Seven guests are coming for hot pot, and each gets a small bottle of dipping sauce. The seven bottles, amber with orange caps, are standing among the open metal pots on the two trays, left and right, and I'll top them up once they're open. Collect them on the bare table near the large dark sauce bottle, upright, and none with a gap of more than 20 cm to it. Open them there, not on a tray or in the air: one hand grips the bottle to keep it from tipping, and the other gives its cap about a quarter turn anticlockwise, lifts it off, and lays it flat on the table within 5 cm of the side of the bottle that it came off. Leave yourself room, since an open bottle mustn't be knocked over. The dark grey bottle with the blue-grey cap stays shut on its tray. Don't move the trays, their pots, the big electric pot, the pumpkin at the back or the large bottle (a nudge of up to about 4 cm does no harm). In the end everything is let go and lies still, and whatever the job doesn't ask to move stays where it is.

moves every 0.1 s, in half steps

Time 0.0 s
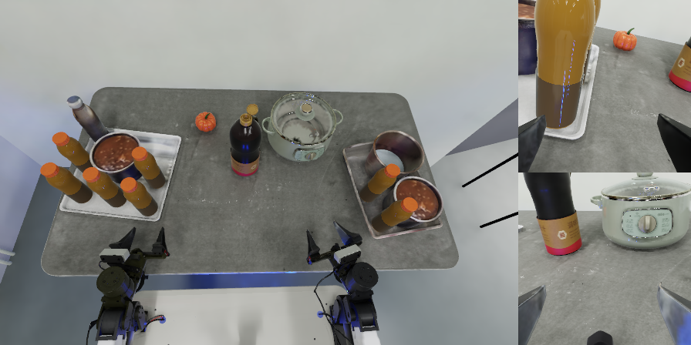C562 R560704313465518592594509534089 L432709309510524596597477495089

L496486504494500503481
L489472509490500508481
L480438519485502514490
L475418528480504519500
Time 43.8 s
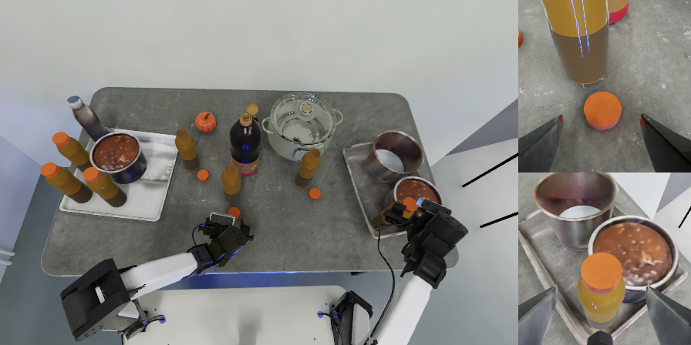C562 R618679317536561570589499455070 L492722323514562578598501481061

hold
hold
hold
hold
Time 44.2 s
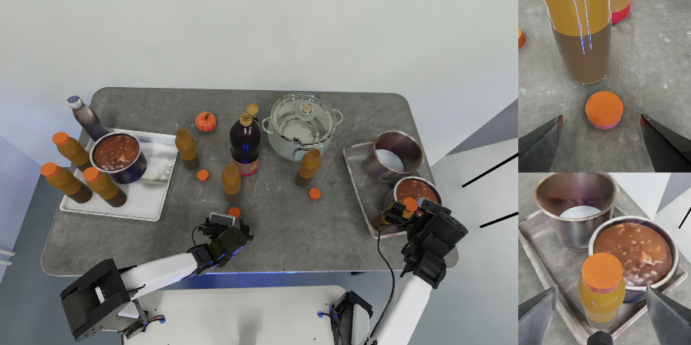C562 R618679317536561570589499455070 L492722322513561578598501482061

hold
R506508511501500499494
R511518521501500499494
R519530533
R522536539
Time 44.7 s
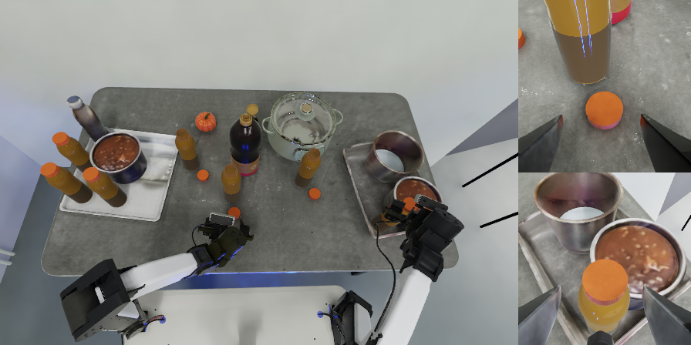C562 R620683321535561571590499456064 L492722322513561578598501482061

R522528533
R518520525
R514512518
R511512512
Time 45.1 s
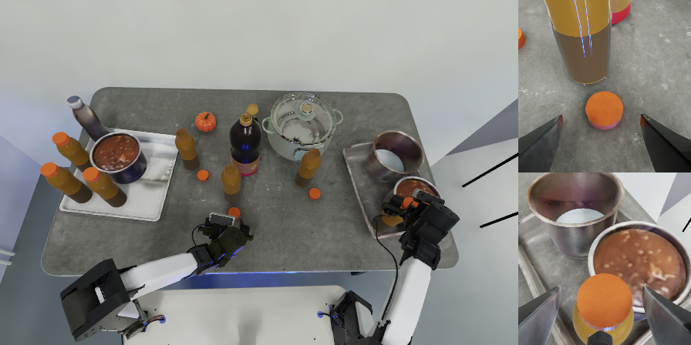C562 R622686326536560571590498456064 L492722322513561578598501482061

R506508505
R504506501
R504504498
R504504498
R504504498
R504504498
R503504500
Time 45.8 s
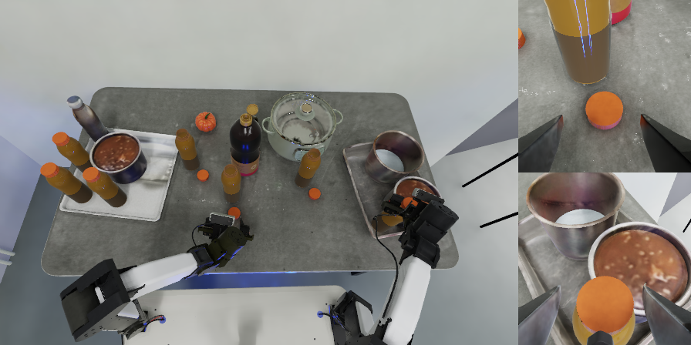C562 R623687326536560571590499456064 L492722322513561578598501482061

hold
hold
hold
hold
R501500499500500500460
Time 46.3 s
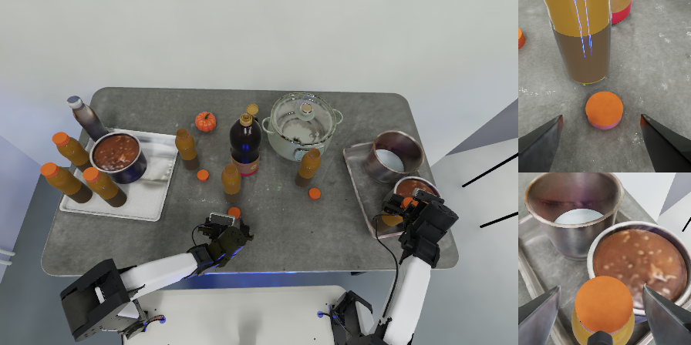C562 R623687326536560571590499456057 L492722322513561578598501482061

R501500499500500500460
R501500499500500500460
R501502499500500500460
R501500499500500500460
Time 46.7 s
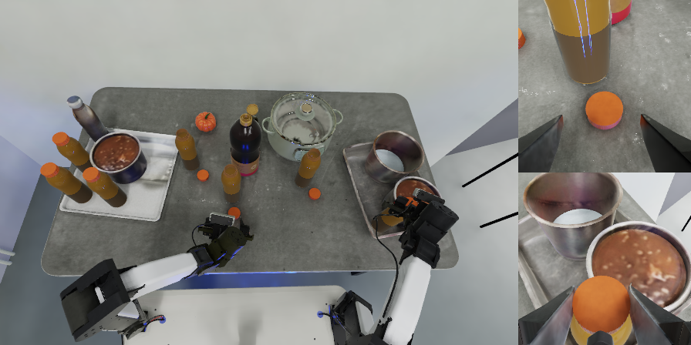C562 R623687326536560571589499455041 L492722322513561578598501482061

R501500499499500499460
R500482500
R500464500
R500430500
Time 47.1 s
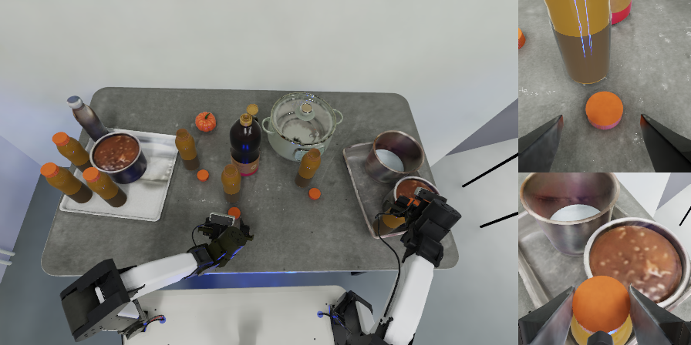C562 R623685325536563568589498454041 L492722322513561578598501482061

R500400506
R488402511507498498490
R474422508
R441456512
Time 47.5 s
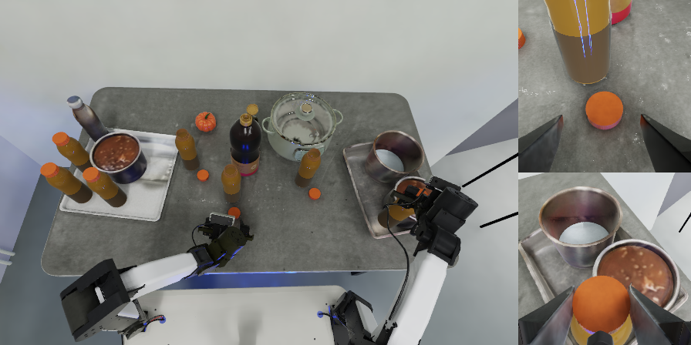C562 R619670326536563569590498456041 L492722322513561578598501482061

R419472516
R395494524506504500490 L511498502504506498528
R385508526507508498490 L523498504507512498528
R385522529508510500490 L547496510514524496515
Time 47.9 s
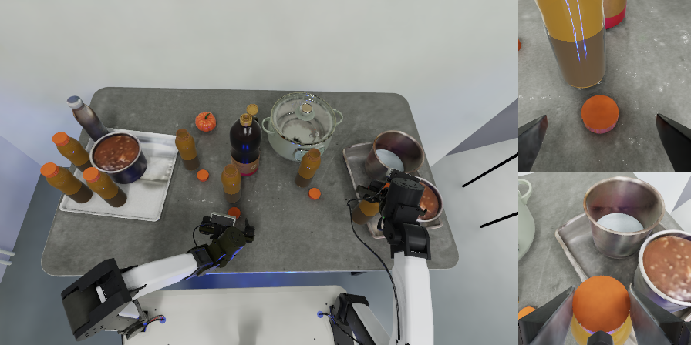C562 R600672330533564569591497459041 L493721323515560579598501480087

R388528531508510500490 L566496514518534495500
R387522536510512501490 L583494518525544490500
R384512539511512499490 L593488519528550487500
R383494537513512501490 L596484519530554484500
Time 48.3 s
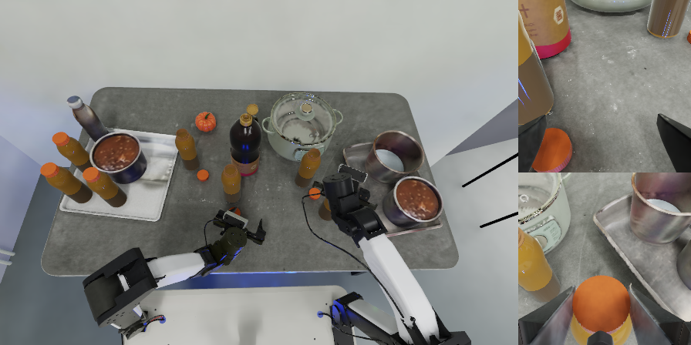C562 R571681337534565568591496459041 L508722326541546579589500454088

R383480537513512501490 L597482518530554481500
R394476531510512501490 L590480511529554480500
R406480526508512500490 L581476503529554477500
R439504517508510497490 L571482508520542481500
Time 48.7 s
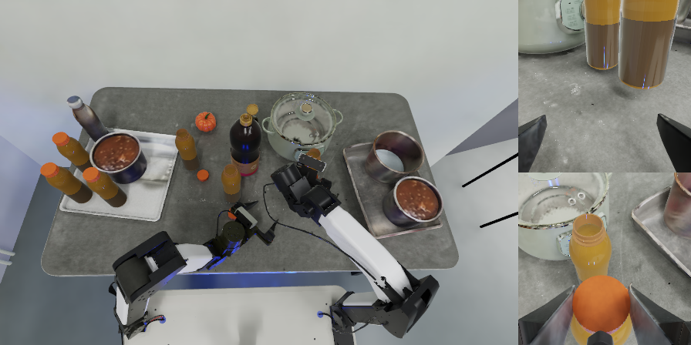C562 R549681343534564568590498456041 L523720329569528567570499429088

R462522512508508497490 L567490515515530486500
R488528508507508495490 L571502534510516492500
R499528507508506497490 L575514548506510497500
R505518507510506498490 L563520546
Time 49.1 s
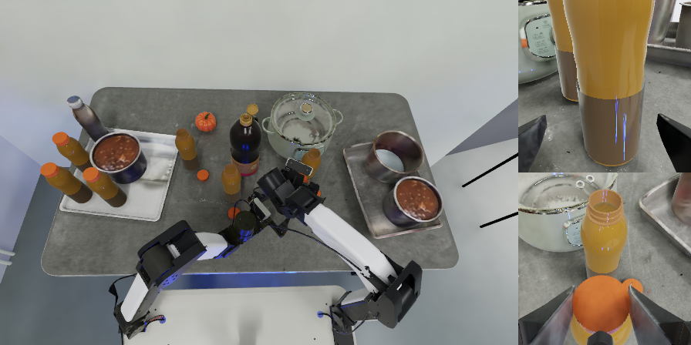C562 R545688344537563568589498454041 L537720337576520562564499423088

R505510507507504498490 L553524540
R503508503 L540522528
R501508499 L529520518
R501508499 L519516512
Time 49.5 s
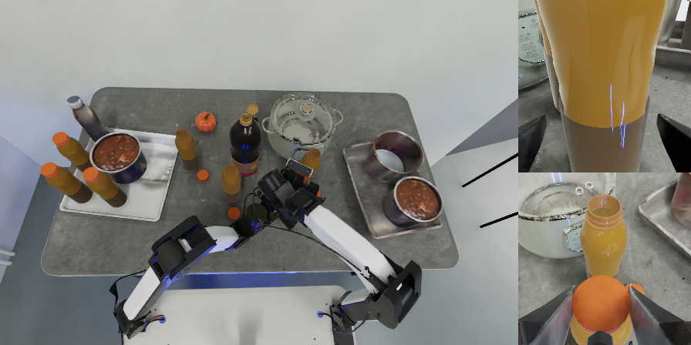C562 R545688345537561570588499453041 L544722343576520562563499423088

R501508499 L515514508
R501508499 L509512502
R501508499 L506512500
R501508499 L504510498
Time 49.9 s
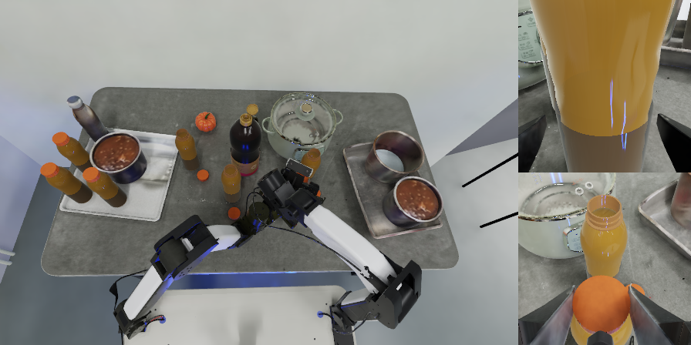C562 R545688345538561570588499453041 L545723343576520562563499423088

R501506499 L503510497
R501506499 L503510497
R501506499 L503510497
R501506499 L501506499
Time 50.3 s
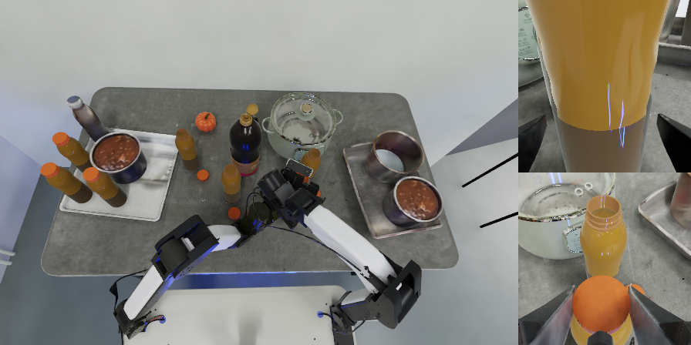C562 R545688345538561570588499453041 L545724343576521561562500422088

R500506497
R500506497
R500506497
R500506497
R498504496 L500498500500500500460
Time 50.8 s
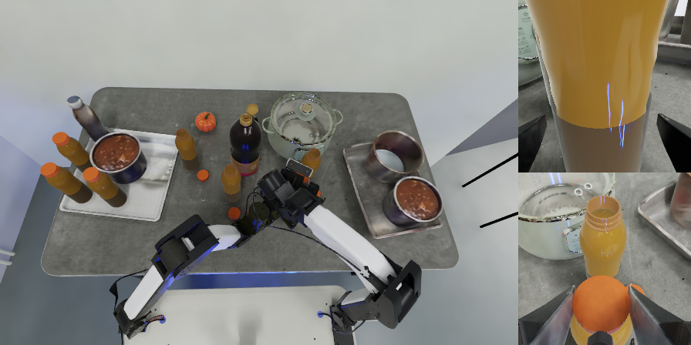C562 R545688345538561570588499453041 L545724343577521561562500422081

R497502494 L500498500500500500460
R497502494 L500498500500500500460
R498502496 L500500500500498500460
R498502496 L500500500500498500460
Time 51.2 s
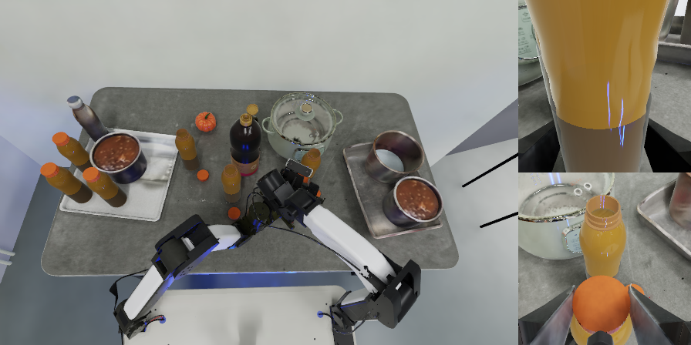C562 R545688345538561570588499452041 L545724343577521561562500422059

R498502496 L500498500500500500460
R497502497497484500490 L500502500
R496502499500468500490 L501504499
R493500502499444499490 L500504500
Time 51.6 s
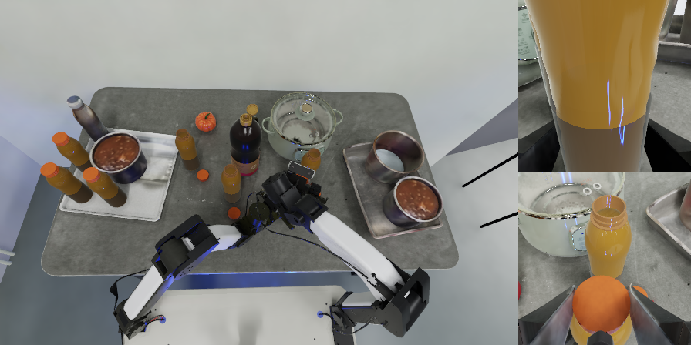C562 R545688344529560575593500464041 L545724343577521561562501421059

R489500503497428497490
R485498502498420496490
R485496502501418496490
R486498501501416496490
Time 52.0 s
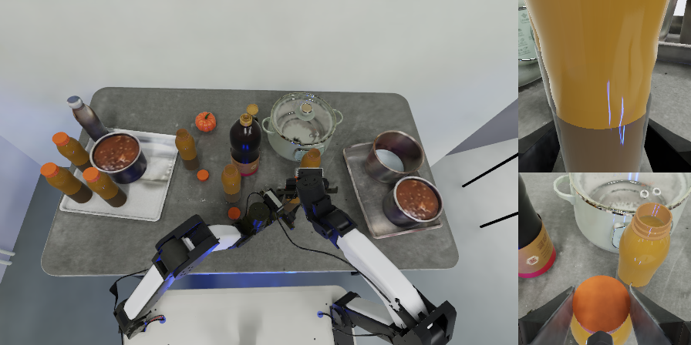C562 R544688345496561579600501505041 L545724343577521561562501421059

R489498498503416494490
R488498495503416494490
R488498492504418496490
R490498491504418496490
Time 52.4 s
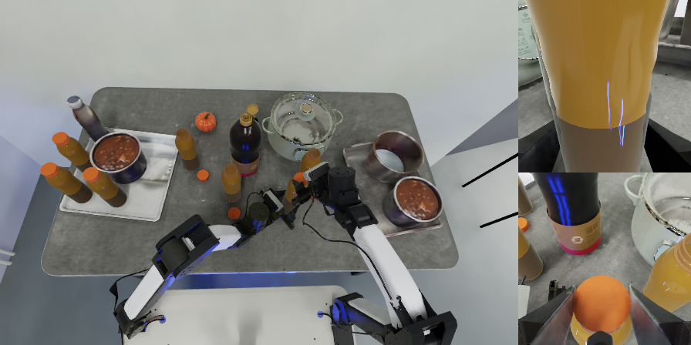C562 R542688345456561566584501554041 L545724343577521561562500422059

R491498489504418496490
R494492489504430496490
R497486489506442497490
R498466493506468497490
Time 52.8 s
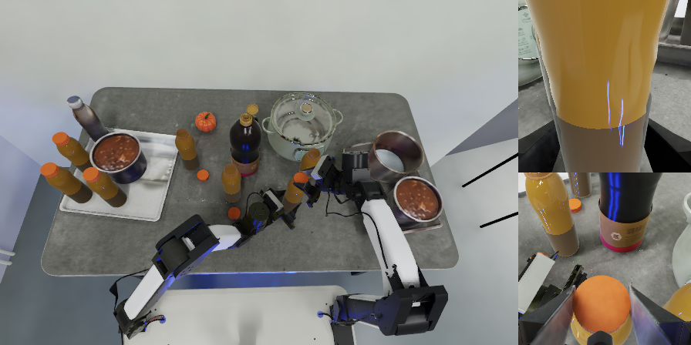C562 R540687343432562539551502586041 L545724343577521561562500422059

R500448494506486500490
R499456499507494501490
R499478499
R500488503
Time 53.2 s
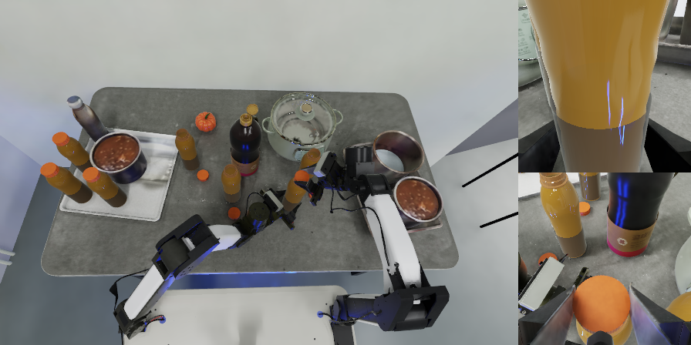C562 R540683343430562536547502588041 L545724343577521561562500422059

R500486503506500500490
R499486504506500500490
R500486506508500500490
R500490506506500500490
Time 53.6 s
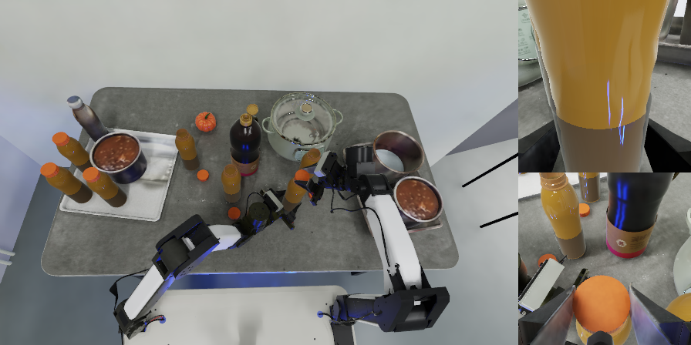C562 R540682343430561537547500588041 L545724343577521561562500422059

R500494503
hold
hold
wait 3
R503494484501504499490 L500500500500500500532
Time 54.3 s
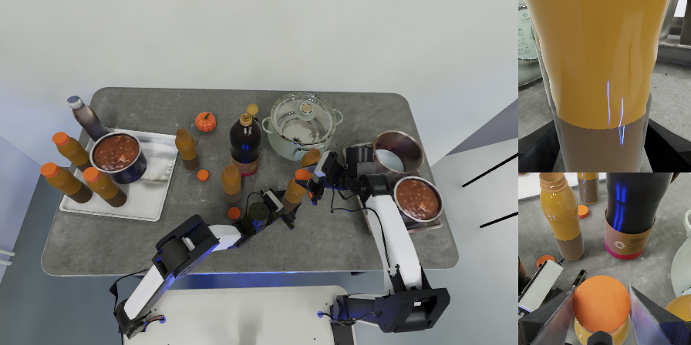C562 R540681343431561538548499588041 L545724343577521561562500422061

R505488467500508500490 L500500500499500501532
R512490441499516501490 L500500500500500500526
R517498424497524500490 L501490501503500497507
R518528433497526500490 L488484489
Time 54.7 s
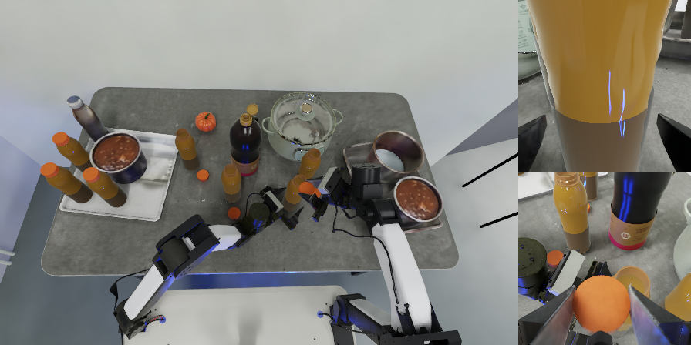C562 R543680330435561546556498583041 L545726342576523560562500422088

R520556448499526501490 L472482477
R524594465499528501490 L445470456
R526610475501528501490 L426458442504500496500
R528618487501530501490 L406448440503496497500
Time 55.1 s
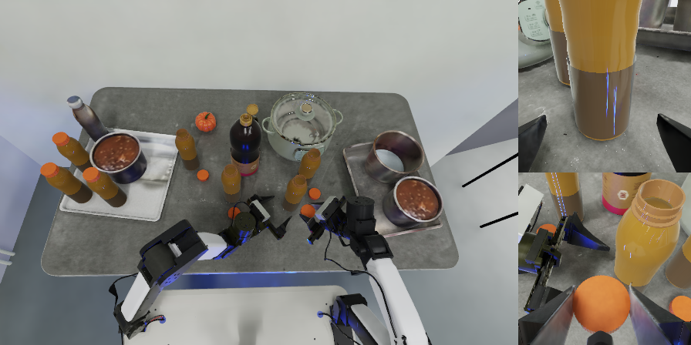C562 R547700322444562554569499572041 L532724333576525560562500422088

R530616497504532501490 L394444445500494500500
R524606524504532501490 L383438462496488504482
R515594549506530503490 L380442475493484507482
R506578556507524501490 L376448488491482510490
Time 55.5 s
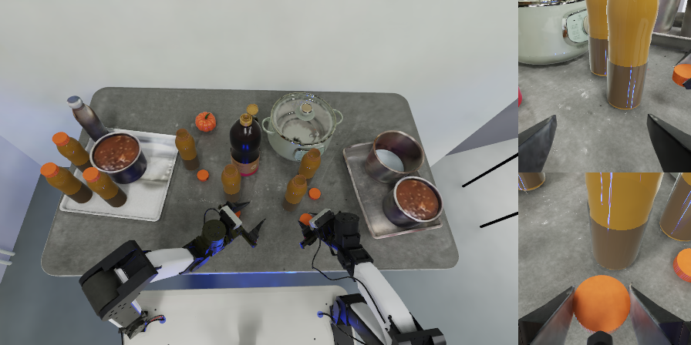C562 R551723325455563562581500559041 L509712326570528566569500427072

R501570550509520502490 L374456494486482512500
R500550533509512502490 L371458500486482512500
R501534520507506501490 L372462498486482512500
R501518511507504501490 L374464502488482511500
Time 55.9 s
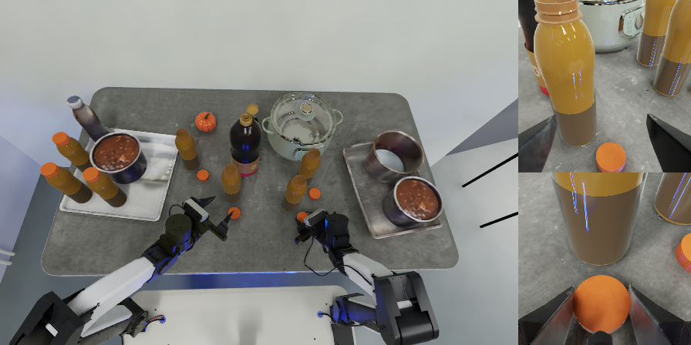C562 R551734330458562567584499554041 L483702327557537573579499439071

R502516504 L376462504488482511500
R500508503 L378458504489482509500
L380452502490482508500
R503500500500500500522 L381452501490482508500
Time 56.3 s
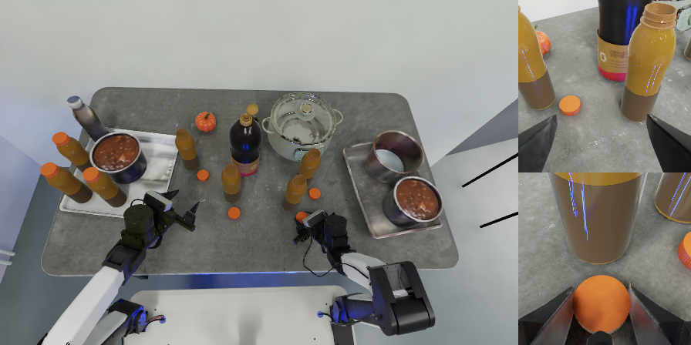C562 R551735330459561568585498553042 L458693329543545578588499452071

R503500500499500501522 L381450501489482506500
R501500499499500501518 L380452499490480505500
L381454498490480505500
R505488488 L381460498490482505500
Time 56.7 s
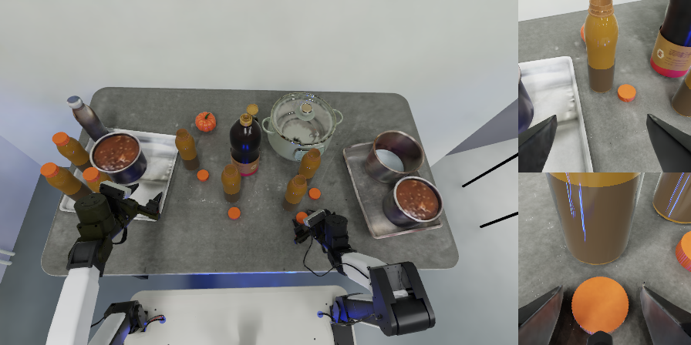C562 R551735330459560568585498553061 L432685331527552581595498469071

R512474478 L380464499490482505500
R521456465 L378470501490482505500
R526448453 L378472504492482503500
R523458456 L388478502492484503500
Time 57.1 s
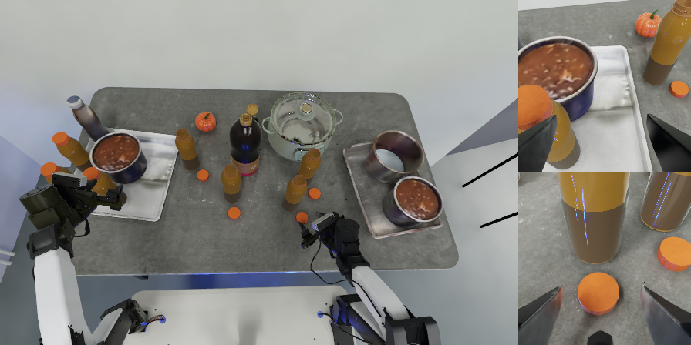C562 R555725325459559570585498552061 L406680332513559580599498485071

R517472464493498499500 L400480501494486503500
R509488478 L429484501497492503500
R501496490 L450486501497496503500
R500500497 L480486501
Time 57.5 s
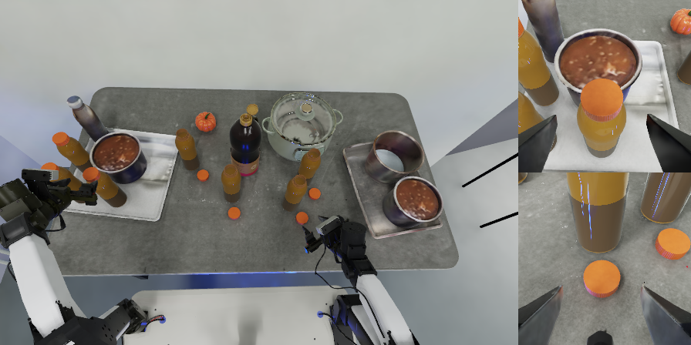C562 R557723321459561567585499553061 L392679333506562578600498493071

L499488499
R499496501 L507488498
R499496501 L506488500
R499496501 L506488500
L506488500
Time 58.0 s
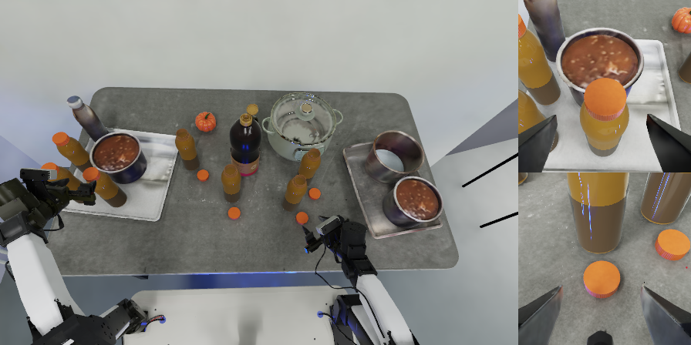C562 R557722321459561568585499553061 L392679333506562578600499493071

L506490500
L503492500
L501496501
hold
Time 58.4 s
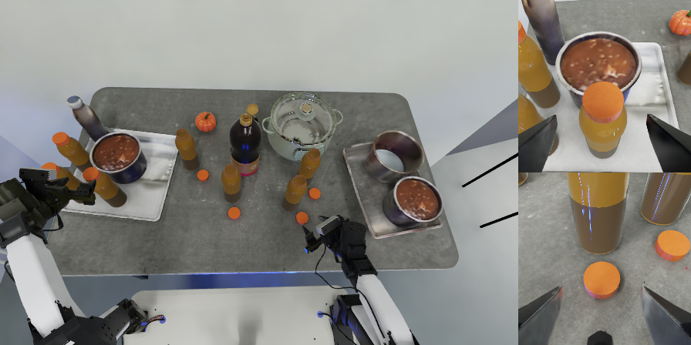C562 R557722321458561568585499553061 L392678333507562578600499492071

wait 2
L501510511501500499494
L503520524501500499494
L502530537
L499536543
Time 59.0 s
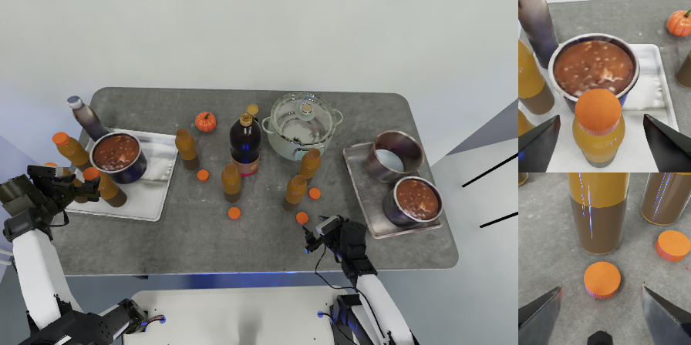C562 R556722321458561568585499553061 L394682337509561579599499490066

L496532537
L494524530
L494516522
L494514516
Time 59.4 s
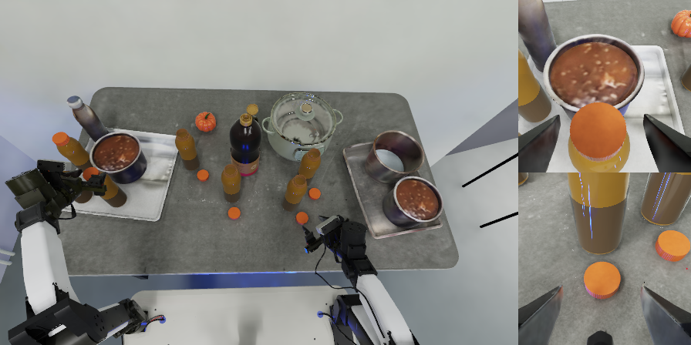C562 R556722321458561568585499553061 L394685342508561579600499490066

L495510509
L494506503
L494504500
L494506500
L494506500
L494504500
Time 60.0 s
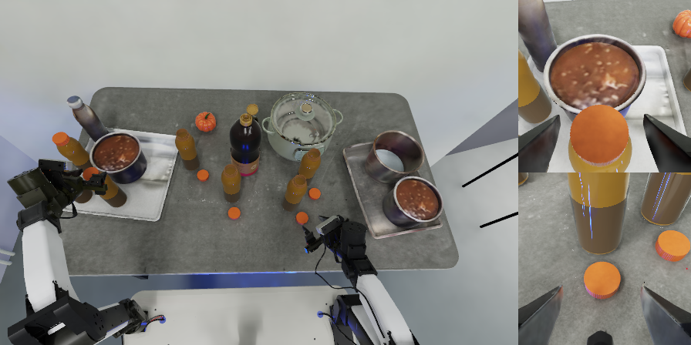C562 R556722321458561568585499553061 L394686343508561579600499491066

L496504502
hold
hold
hold
